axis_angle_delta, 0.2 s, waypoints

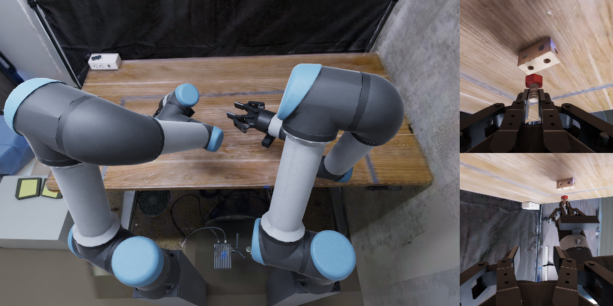R 498 -17 199, 57 81 -17, -82 58 0, 42. L 589 289 95, 39 55 -74, -82 57 0, 11. Camera -145 -2 947, 53 1 -85, -3 -100 -3

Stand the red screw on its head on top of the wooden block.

right position: 0.0 -0.1 0.0; rotation: 0.98 -0.12 0.12 0.3; gripper: 4.3
left position: -0.1 0.4 -2.0; rotation: 0.84 -0.53 0.09 2.3; gripper: 0.0
